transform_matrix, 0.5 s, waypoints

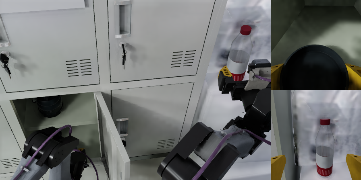R 327 -500 524, 99 -12 12, -13 -99 8, 92. L 415 54 41, 90 15 -41, 15 -99 -3, 87. Camera -230 -77 1112, 66 -13 -74, -16 -99 3
right matrix: -0.105 -0.131 0.986 0.327 0.096 -0.988 -0.121 -0.500 0.990 0.082 0.116 0.524; gripper: 0.092
left matrix: 0.409 0.145 0.901 0.415 0.028 -0.989 0.146 0.054 0.912 -0.035 -0.409 0.041; gripper: 0.087

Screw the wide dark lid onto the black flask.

right matrix: -0.178 0.400 0.899 0.296 -0.061 -0.916 0.396 -0.307 0.982 0.015 0.187 0.540; gripper: 0.093
left matrix: 0.457 -0.007 0.889 0.356 0.287 -0.945 -0.155 0.035 0.842 0.326 -0.430 0.198; gripper: 0.045
